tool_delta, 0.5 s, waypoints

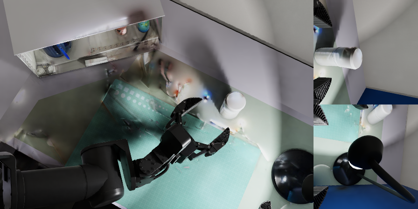R 279 749 -39, 22 84 50, 93 -3 -37, 105. L 146 864 194, 73 31 61, 65 -2 -76, 92. Camera 941, 0 97 25, 100 0 0

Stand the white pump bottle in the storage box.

L503509506497501501499
